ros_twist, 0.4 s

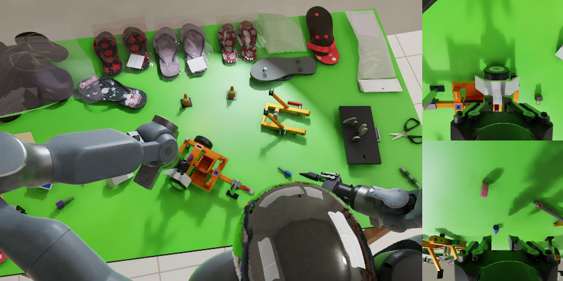R 357 -236 36, 62 59 -52, -69 72 0, 28. L 427 104 105, 20 -16 -97, 64 76 0, 16. Camera -38 104 1206, 43 -8 -90, -18 -98 0

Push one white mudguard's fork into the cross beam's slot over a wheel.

right_twist: {linear: {x: 0.013, y: 0.003, z: -0.017}, angular: {x: 0.04, y: -0.03, z: -0.01}}
right_gripper: {position: 0.028}
left_twist: {linear: {x: -0.001, y: -0.001, z: 0.000}, angular: {x: -0.01, y: 0.00, z: 0.00}}
left_gripper: {position: 0.000}
